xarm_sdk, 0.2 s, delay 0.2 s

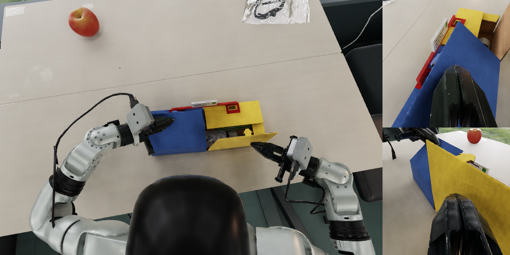R 204 -150 141, 44 88 -20, 89 -45 0, 0. L 270 57 127, 41 -85 -33, -90 -43 0, 0. Camera 76 3 671, 31 0 -95, 0 -100 0
right.set_servo_cartesian([204.4, -150.1, 140.7, 179.2, -78.3, 64.2])
right.set_gripper_position(0)
left.set_servo_cartesian([270.1, 57.2, 127.1, -179.7, -70.8, -64.6])
left.set_gripper_position(0)

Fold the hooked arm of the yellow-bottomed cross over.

right.set_servo_cartesian([231.0, -146.9, 143.8, 179.9, -77.4, 63.6])
left.set_servo_cartesian([297.2, 62.6, 97.7, -180.1, -65.0, -63.2])
